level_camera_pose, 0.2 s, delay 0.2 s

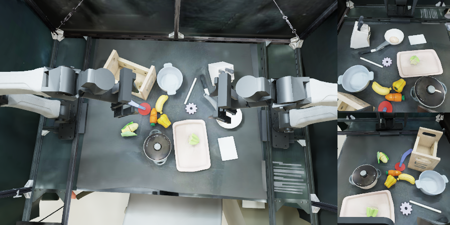R 145 716 190, -76 64 7, 8 -1 100, 74. L -119 716 205, 77 64 0, 0 1 -100, 74. Camera 983, 0 97 23, 100 0 0
R536679297424564507508499600074 L470679301577564500500501400074

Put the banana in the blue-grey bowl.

R531684300427566515526506596061
